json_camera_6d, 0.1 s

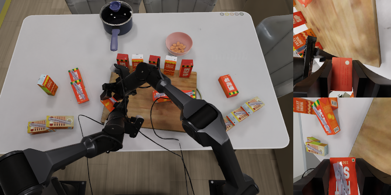R -150 0 854, -69 41 60, 69 13 71, 41. L -111 48 817, -7 -31 95, -46 85 24, 30. Camera 863, 0 -43 -90
{"right": {"position": [-0.150, 0.000, 0.854], "rotation": [-0.212, -0.905, 0.369, 0.691, 0.129, 0.712], "gripper": 0.041}, "left": {"position": [-0.111, 0.048, 0.817], "rotation": [0.884, 0.421, 0.204, -0.462, 0.854, 0.240], "gripper": 0.030}}

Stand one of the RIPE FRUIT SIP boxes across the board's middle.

{"right": {"position": [-0.147, -0.001, 0.851], "rotation": [-0.208, -0.905, 0.370, 0.691, 0.132, 0.711], "gripper": 0.072}, "left": {"position": [-0.111, 0.048, 0.818], "rotation": [0.883, 0.421, 0.206, -0.463, 0.853, 0.241], "gripper": 0.019}}
